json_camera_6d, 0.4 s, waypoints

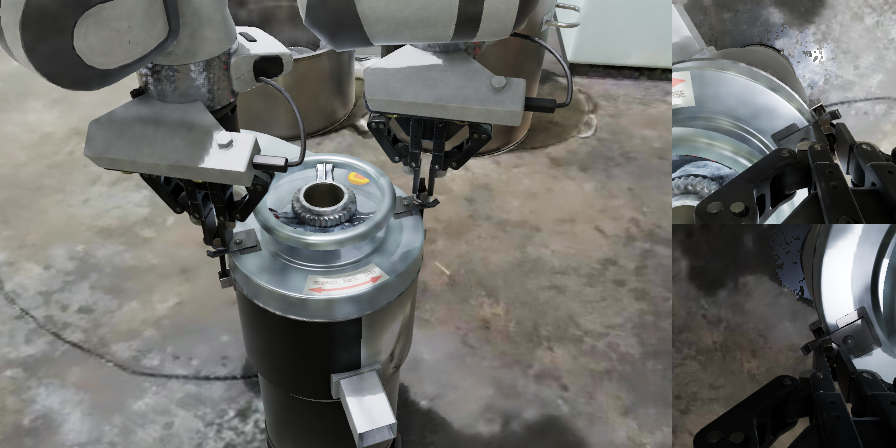R 99 -47 742, 1 74 67, -98 -13 16, 13. L -123 9 687, 2 75 66, -98 -13 17, 14. Camera 428, -1 -76 -66
{"right": {"position": [0.099, -0.047, 0.742], "rotation": [-0.211, 0.656, -0.725, -0.978, -0.133, 0.164], "gripper": 0.013}, "left": {"position": [-0.123, 0.009, 0.687], "rotation": [-0.214, 0.652, -0.727, -0.977, -0.129, 0.172], "gripper": 0.014}}

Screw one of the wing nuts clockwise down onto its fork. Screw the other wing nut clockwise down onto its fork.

{"right": {"position": [0.094, -0.042, 0.739], "rotation": [-0.896, 0.299, -0.330, -0.445, -0.585, 0.678], "gripper": 0.012}, "left": {"position": [-0.121, 0.008, 0.688], "rotation": [-0.898, 0.301, -0.322, -0.440, -0.584, 0.682], "gripper": 0.012}}
